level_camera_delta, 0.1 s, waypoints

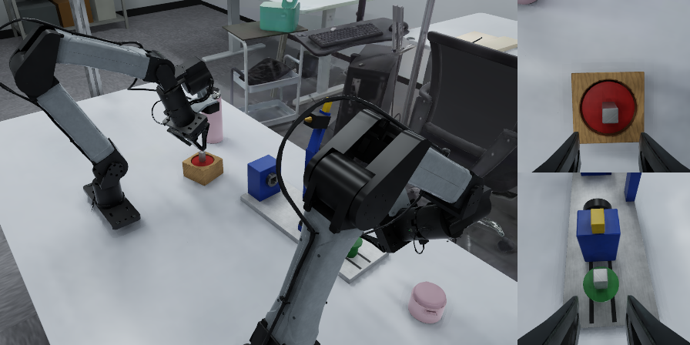R 219 580 661, -46 64 62, 80 -1 60, 37. L -163 585 999, 23 94 27, 79 -1 -62, 45. Camera 692, 0 56 83, 100 0 0

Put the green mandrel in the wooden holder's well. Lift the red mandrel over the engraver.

R500500499500500499499 L499502499501498501501
